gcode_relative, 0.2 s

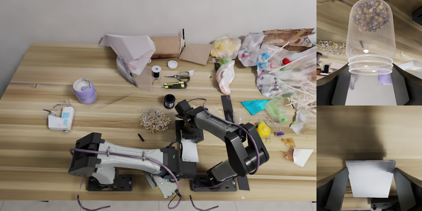R 197 -131 38, 15 -5 -99, 0 -100 5, 76. L 68 50 136, 26 17 -95, -52 85 2, 66. Camera -165 36 926, 54 -2 -84, 0 -100 2

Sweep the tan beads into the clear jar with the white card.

T1 G91 G1 X3.3 Y-3.3 Z-4.3 A0.0 B-0.2 C-0.1 S60.4
T2 G91 G1 X16.2 Y5.7 Z-0.9 A0.1 B-0.5 C2.4 S50.0
